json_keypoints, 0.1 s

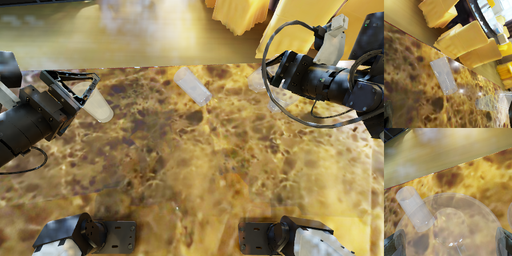R 356 -210 210, 72 31 -62, 2 -90 -43, 77. L 265 199 254, 84 -38 -39, 3 -68 74, 98. Camera 68 -8 544, 40 0 -92, 1 -100 1
{"right": {"points": [269.5, -247.1, 283.9, 355.5, -166.3, 230.5, 357.1, -254.4, 188.9]}, "left": {"points": [164.7, 245.1, 300.5, 267.1, 159.1, 297.3, 263.2, 238.9, 210.2]}}

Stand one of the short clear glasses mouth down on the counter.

{"right": {"points": [261.3, -226.6, 298.3, 352.6, -137.9, 281.9, 364.6, -207.4, 224.6]}, "left": {"points": [170.1, 239.6, 288.6, 263.3, 148.2, 317.6, 276.3, 205.2, 214.9]}}
